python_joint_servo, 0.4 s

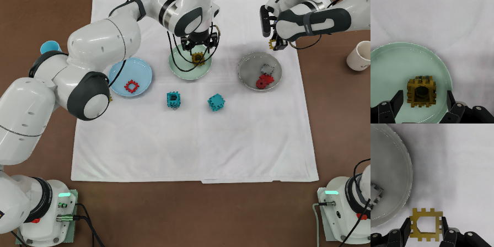R joints 0 37 17 -104 -19 140 -63, 633 -350 46, 4 -1 -100, 100 4 4, 50. L joints -39 64 -10 -51 7 117 -50, 583 -25 68, 1 -6 -100, 7 -100 6, 70. Camera -86 26 1031, 34 1 -94, -1 -100 -2
right.servo_j([0.004, 0.650, 0.288, -1.810, -0.329, 2.450, -1.102])
right.gripper.move(0.050)
left.servo_j([-0.681, 1.122, -0.166, -0.891, 0.125, 2.047, -0.872])
left.gripper.move(0.070)

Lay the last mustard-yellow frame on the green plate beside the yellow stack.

right.servo_j([0.155, 0.634, 0.337, -1.706, -0.303, 2.295, -0.960])
right.gripper.move(0.030)
left.servo_j([-0.597, 0.766, -0.163, -1.481, 0.112, 2.247, -0.905])
left.gripper.move(0.075)
